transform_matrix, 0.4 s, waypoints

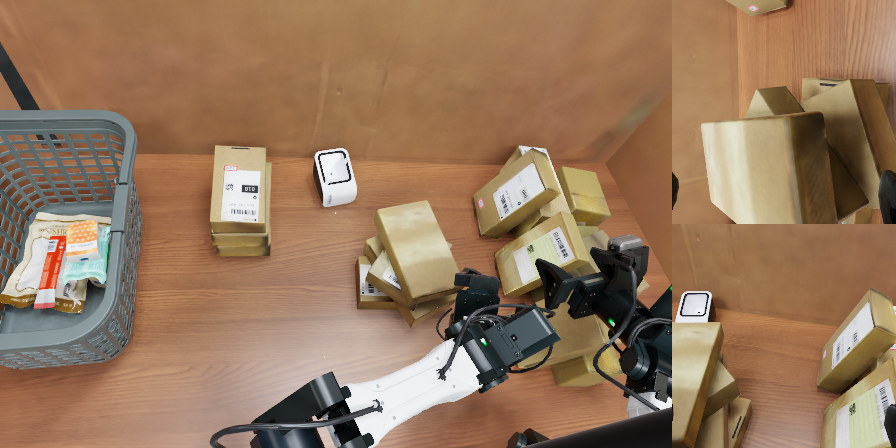R 284 -294 320, 92 17 -35, 18 -98 0, 103. L 269 -155 213, 76 -26 -60, -62 -1 -78, 94. Camera -17 198 921, 52 -16 -84, -9 -99 13
right matrix: 0.340 0.184 0.922 0.284 0.061 -0.983 0.173 -0.294 0.939 -0.002 -0.345 0.320; gripper: 0.103
left matrix: -0.199 -0.621 0.759 0.269 -0.965 -0.010 -0.261 -0.155 0.170 -0.784 -0.597 0.213; gripper: 0.094

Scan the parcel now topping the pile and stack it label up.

right matrix: 0.340 0.185 0.922 0.284 0.062 -0.983 0.174 -0.294 0.939 -0.002 -0.345 0.320
left matrix: -0.042 -0.407 0.913 0.283 -0.999 0.026 -0.035 -0.137 -0.009 -0.913 -0.407 0.172; gripper: 0.095
